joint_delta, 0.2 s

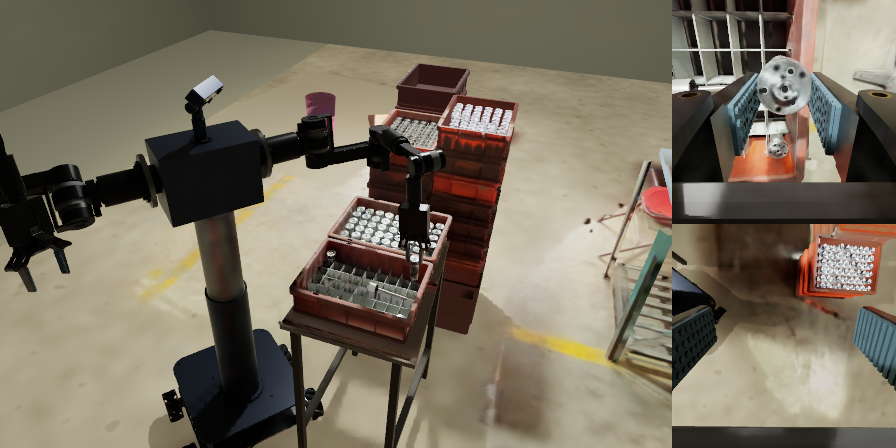R joints 53 -1 -108 102 122 -19, 354 -490 478, 32 2 -95, 61 -77 19, 84. L joints -9 10 -93 93 -95 39, 472 538 225, 8 6 -100, 78 62 10, 33. Torso joints 351. Base. Head 45 42. Camera 1496 -357 1279, -72 41 -56, 50 87 0

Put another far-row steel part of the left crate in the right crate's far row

L511607556501510451467 B500500500
